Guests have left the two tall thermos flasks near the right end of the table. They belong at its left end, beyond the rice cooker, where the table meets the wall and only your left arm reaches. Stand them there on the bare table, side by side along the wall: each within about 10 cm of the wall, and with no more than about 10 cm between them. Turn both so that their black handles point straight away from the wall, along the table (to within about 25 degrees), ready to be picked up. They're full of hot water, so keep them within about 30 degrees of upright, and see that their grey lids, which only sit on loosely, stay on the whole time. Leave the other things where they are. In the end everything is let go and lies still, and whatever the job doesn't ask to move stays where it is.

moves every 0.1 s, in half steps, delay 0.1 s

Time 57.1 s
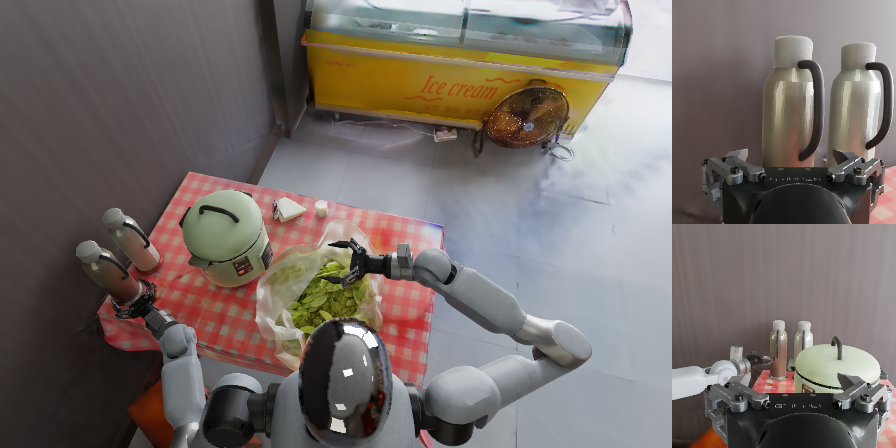C556 R489742378403518518519501598101e635742315 L320805387422508562562501579101e410793253

hold
hold
hold
hold
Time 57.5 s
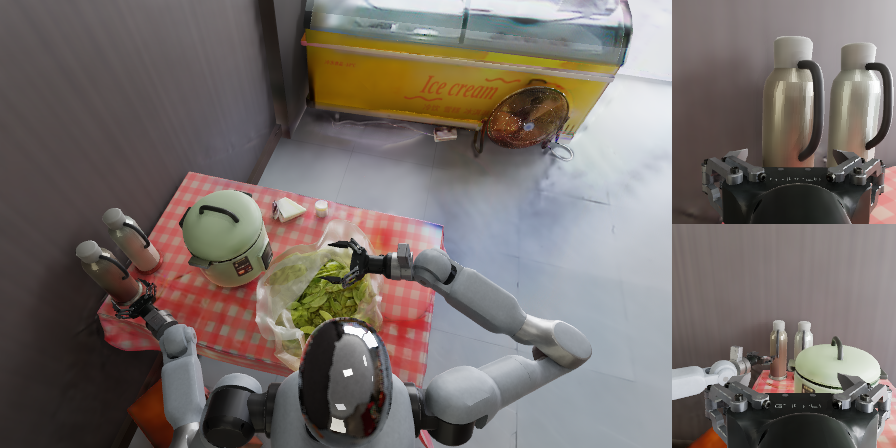C556 R489742378403518518519501598101e635742315 L321804387422508562562501578101e410793253

hold
hold
hold
hold
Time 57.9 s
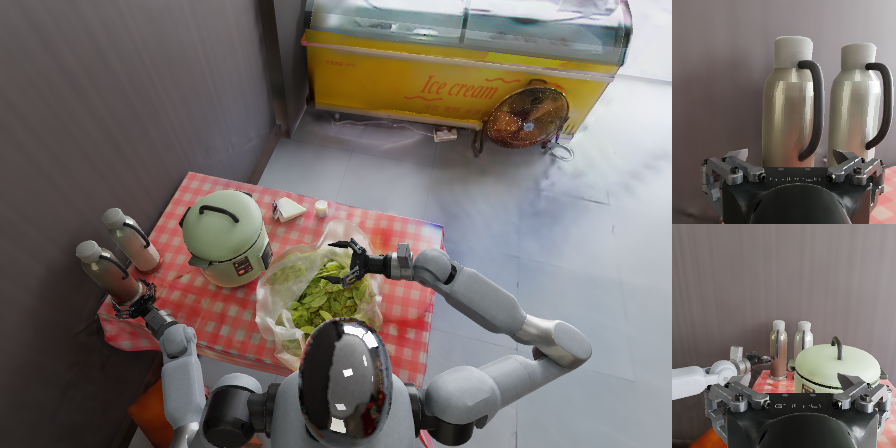C556 R489742378403518518519501598101e635742315 L321804387422508562562501578101e410793253

done
